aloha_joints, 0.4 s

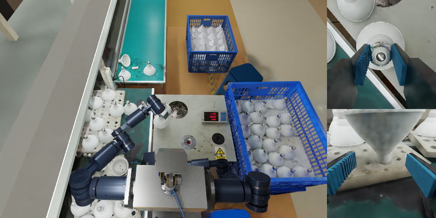R joints 130 -101 -13 69 12 6 -148, 181 239 145, -11 98 -18, 99 10 -2, 60. L joints -150 -115 139 -45 -28 88 -16, 559 64 190, 20 -15 -97, -61 -80 0, 26. Camera -137 19 1407, 52 2 -85, 2 -100 0
[-2.618, -2.012, 2.427, -0.788, -0.484, 1.529, -0.272, 0.28, 2.276, -1.768, -0.230, 1.201, 0.204, 0.108, -2.581, 0.65]

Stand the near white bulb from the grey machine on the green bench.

[-2.491, -1.781, 2.399, -1.282, -0.453, 1.806, -0.504, 0.00, 2.319, -1.677, -0.206, 1.384, 0.189, 0.012, -2.553, 0.64]
